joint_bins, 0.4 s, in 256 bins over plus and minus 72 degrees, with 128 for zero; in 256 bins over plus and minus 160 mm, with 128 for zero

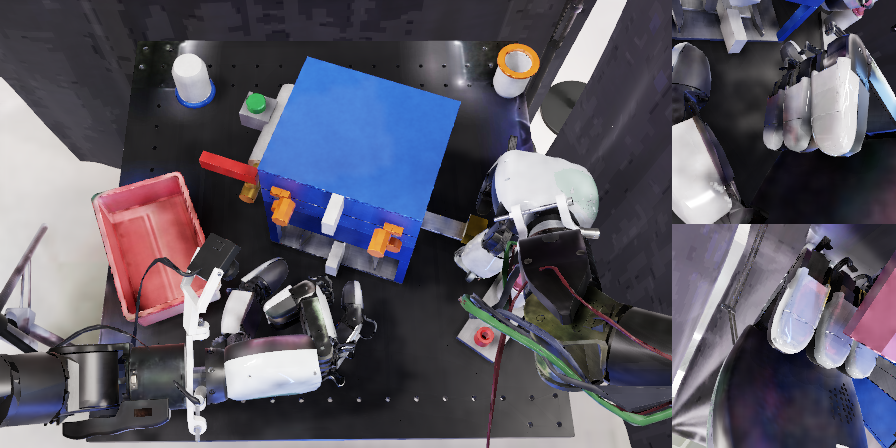R joints -32 -57 43 94 59 -120, 433 -168 54, 23 57 -79, -92 39 0, 45, tips 32 104 73, 33 34 80, 25 75 6, 39 75 -6, 52 74 -22. L joints 55 -71 57 40 -45 138, 375 5 56, 78 -35 -53, -31 -94 16, 62, tips 22 -111 71, 20 -24 75, 23 -72 9, 39 -70 -3, 56 -67 -12. Camera 149 -8 721, 40 -1 -92, 0 -100 1

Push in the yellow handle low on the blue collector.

128 128 128 128 128 128 117 128 128 128 128 128 128 128 128 128 128 128 128 128 128 128 130 122 133 128 128 139 161 128 128 128 128 128 128 128 128 128 128 128 128 128 128 128
